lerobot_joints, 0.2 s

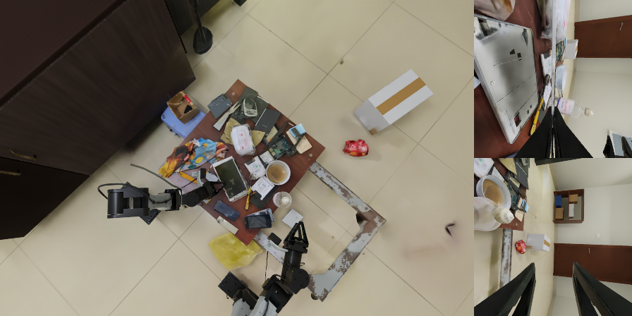R joints -4 63 42 7 -29 -97, 370 -259 282, 89 41 -21, 19 9 98, 47. L joints -47 101 23 58 -21 -97, 314 60 82, 86 -40 -32, 28 -15 95, 3. Camera 302 -34 1282, 12 10 -99, 64 -77 0
{"right_j1.pos": -4.5, "right_j2.pos": 63.0, "right_j3.pos": 42.1, "right_j4.pos": 7.1, "right_j5.pos": -28.8, "right_j6.pos": -96.8, "right_grip.pos": 48, "left_j1.pos": -46.7, "left_j2.pos": 101.2, "left_j3.pos": 22.8, "left_j4.pos": 58.5, "left_j5.pos": -20.8, "left_j6.pos": -96.8, "left_grip.pos": 3}

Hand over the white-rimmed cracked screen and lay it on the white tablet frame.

{"right_j1.pos": -4.4, "right_j2.pos": 63.1, "right_j3.pos": 42.2, "right_j4.pos": 6.7, "right_j5.pos": -28.5, "right_j6.pos": -96.8, "right_grip.pos": 50, "left_j1.pos": -47.0, "left_j2.pos": 101.7, "left_j3.pos": 21.1, "left_j4.pos": 58.6, "left_j5.pos": -21.8, "left_j6.pos": -98.2, "left_grip.pos": 0}
